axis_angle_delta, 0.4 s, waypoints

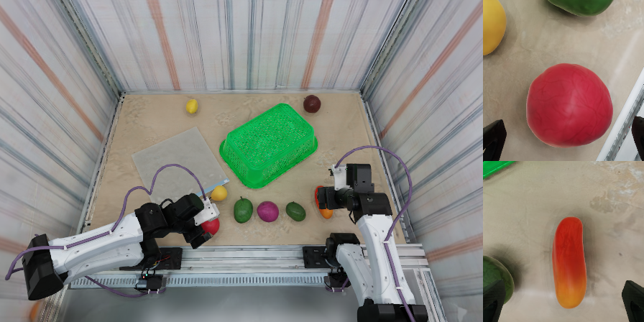R 177 -295 125, 47 7 -88, 11 -99 -2, 85. L 98 129 69, 22 -40 -89, -87 -49 0, 94. Camera -165 3 956, 49 0 -87, -1 -100 0

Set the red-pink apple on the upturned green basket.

right position: 0.0 0.0 0.0; rotation: -0.45 -0.08 0.89 0.1; gripper: 8.6
left position: 0.8 -1.6 -3.6; rotation: -0.84 -0.50 -0.23 2.2; gripper: 9.6
